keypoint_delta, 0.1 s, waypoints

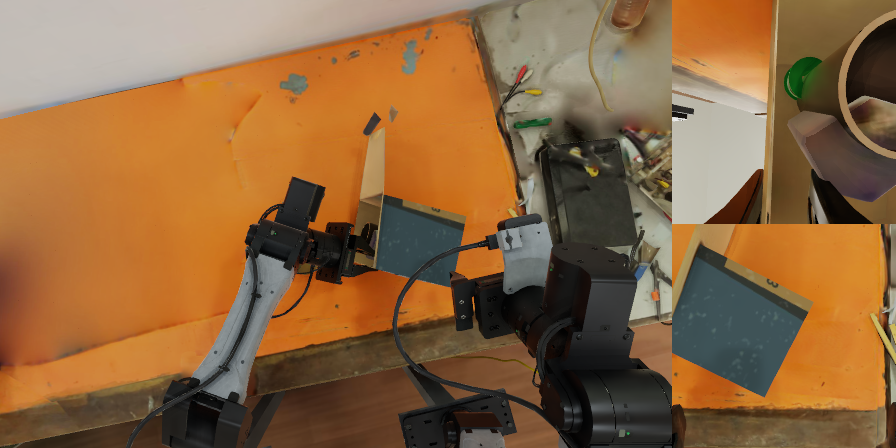R 192 578 15, -11 88 46, 98 1 22, 98. L 48 787 38, 80 58 -16, 20 0 98, 23. Camera 890, -2 99 13, 100 2 0

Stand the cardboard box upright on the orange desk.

R500500500 L516484494457548518457548509
